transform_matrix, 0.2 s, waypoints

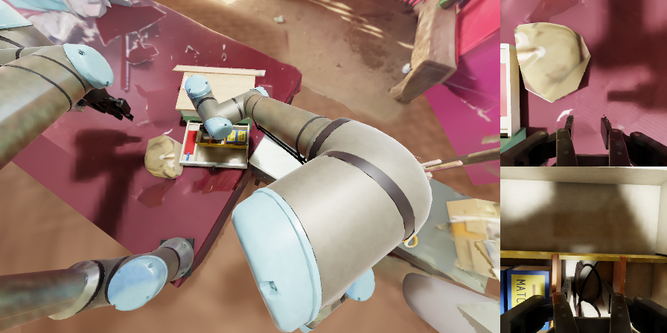R 542 140 34, 0 0 -100, 6 100 1, 44. L 555 488 188, 0 0 -100, 7 100 0, 38. Camera 180 -2 680, 30 -3 -95, -3 -100 2
right matrix: -0.998 0.058 0.002 0.542 0.058 0.998 0.005 0.140 -0.002 0.005 -1.000 0.034; gripper: 0.044
left matrix: -0.998 0.070 -0.002 0.555 0.070 0.998 -0.001 0.488 0.002 -0.001 -1.000 0.188; gripper: 0.038

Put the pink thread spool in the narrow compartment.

right matrix: -0.998 0.057 0.002 0.538 0.057 0.998 0.005 0.140 -0.001 0.005 -1.000 0.047; gripper: 0.045
left matrix: -0.997 0.071 -0.001 0.579 0.071 0.997 0.000 0.463 0.001 0.000 -1.000 0.190
